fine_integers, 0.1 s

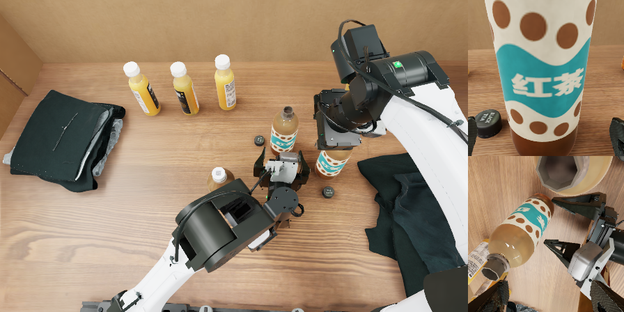R 368 -126 230, 26 21 -94, -96 -6 -28, 60. L 402 -66 57, 99 -10 -6, -10 -99 -1, 91. Camera 49 8 752, 44 7 -89, 4 -100 -6
36789,-12567,23035,-20657,18916,-757,5963,40230,-6618,5673,22457,-1271,21089,9113

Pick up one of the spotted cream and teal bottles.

36782,-12538,23052,-20663,18886,-735,6026,40749,-6632,6809,22459,-1058,21426,9156
